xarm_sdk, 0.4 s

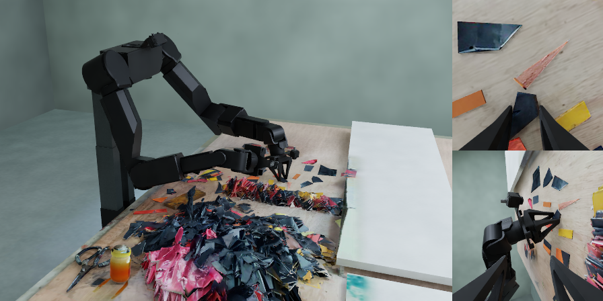R 512 -30 133, 26 92 -29, -5 -29 -96, 50. L 544 118 13, 26 -17 -95, -51 -86 1, 30. Camera 980 -1734 812, -32 88 -34, 94 34 0
right.set_servo_cartesian([512.0, -29.6, 133.4, -107.1, -2.1, -15.4])
right.set_gripper_position(422)
left.set_servo_cartesian([544.4, 117.5, 13.4, 179.6, -18.1, -30.8])
left.set_gripper_position(259)

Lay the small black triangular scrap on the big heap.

right.set_servo_cartesian([522.7, -8.0, 130.3, -107.7, -2.3, -12.7])
right.set_gripper_position(424)
left.set_servo_cartesian([538.6, 116.7, 34.2, 179.1, -17.6, -33.0])
left.set_gripper_position(0)
